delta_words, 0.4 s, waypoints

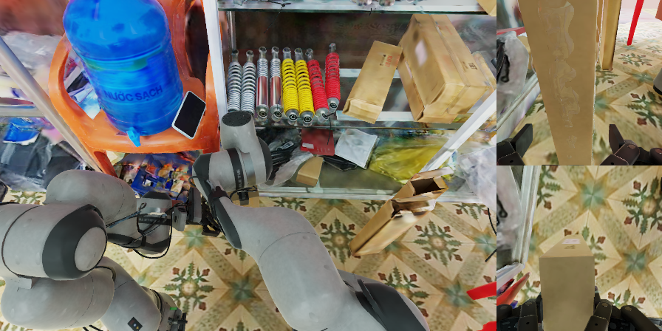R -27 823 435, 2 100 -5, 15 -5 -99, 53. L -79 967 423, 90 42 12, 13 1 -99, 89. Camera 1143, -1 83 56, 100 1 0

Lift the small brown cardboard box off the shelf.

R right 4 up 4 away 2 tipaway 3 cw 1 tipleft 1 close 40 L left 2 down 4 near 4 tipaway 0
